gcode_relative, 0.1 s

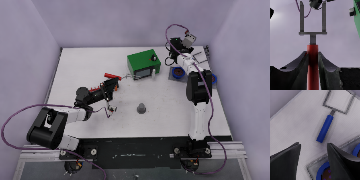R 596 -322 126, 66 -59 -47, -70 -71 -8, 48. L 314 93 229, 37 -92 8, 38 7 -92, 20. Camera -168 3 941, 51 0 -86, -1 -100 0

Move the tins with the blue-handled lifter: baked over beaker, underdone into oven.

T1 G91 G1 X0.6 Y-3.2 Z-4.9 A-0.3 B0.2 C-0.4 S47.9
T2 G91 G1 X0.0 Y0.0 Z0.0 A0.0 B0.0 C0.0 S0.0
